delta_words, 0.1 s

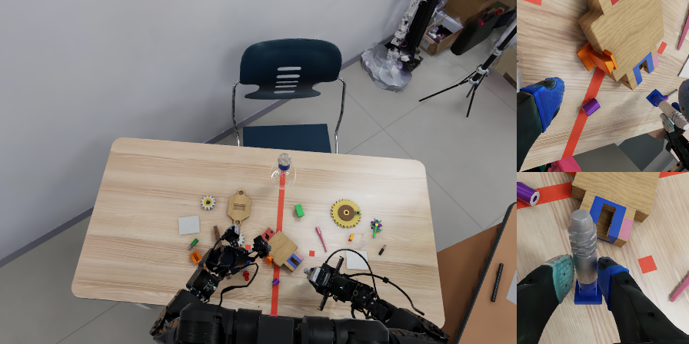R 175 1181 224, -62 64 44, 44 -18 88, 16. L 15 1164 281, 57 78 26, 72 -63 29, 81. Camera 1249, 1 90 44, 100 -1 0

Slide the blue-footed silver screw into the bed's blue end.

R up 4 away 5 tipaway 3 cw 8 tipleft 15 close 16 L right 10 down 2 near 4 tipnear 1 ccw 1 tipright 2 close 1
